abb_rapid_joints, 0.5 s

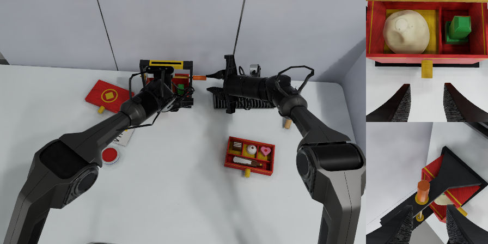R joints 8 132 -99 72 40 19, 556 -96 120, 49 69 -53, -66 -10 -74, 33. L joints -35 137 -115 22 50 -45, 504 38 78, 48 0 -88, 2 -100 1, 32. Camera 11 -37 827, 50 2 -87, 5 -100 0
T_ROB_R: MoveAbsJ [7.5,131.6,-98.7,72.4,39.8,19.0], vmax, fine, tool0;
T_ROB_R: g_MoveTo 33.2;
T_ROB_L: MoveAbsJ [-34.8,136.5,-114.9,22.2,50.1,-44.7], vmax, fine, tool0;
T_ROB_L: g_MoveTo 31.6;

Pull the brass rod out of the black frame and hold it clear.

T_ROB_R: MoveAbsJ [9.0,133.1,-101.8,70.0,36.4,29.6], vmax, fine, tool0;
T_ROB_R: g_MoveTo 33.4;
T_ROB_L: g_MoveTo 32.3;
